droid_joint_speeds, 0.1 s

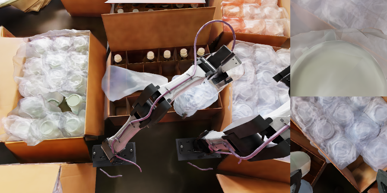R joints -59 86 97 -77 0 0, 168 -493 566, 21 -36 -91, -86 -51 1, 89. L joints -57 136 124 -34 9 9, 317 -332 435, 24 -66 -71, -94 -34 1, 87. Camera -15 48 1099, 34 -2 -94, -7 -100 -1

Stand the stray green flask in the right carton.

[0.00, 0.00, 0.02, -0.01, -0.01, 0.00, 0.00, 0.22, 0.06, 0.56, -0.55, -0.12, -0.16, 0.48]
